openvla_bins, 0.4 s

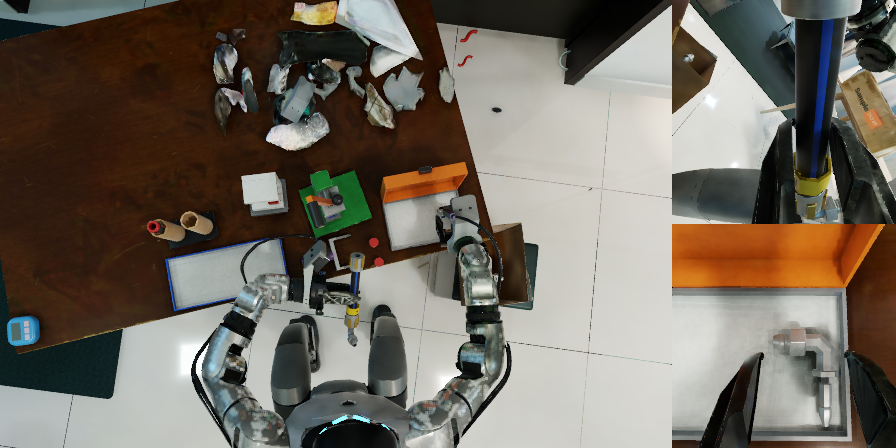R 253 -19 1159, -12 -60 79, 98 -17 2, 50. L 39 144 1063, 99 9 7, 2 45 -89, 17. Camera 1189, 0 -10 -99

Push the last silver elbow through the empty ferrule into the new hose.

128 125 134 125 129 128 168 128 128 128 128 128 128 0
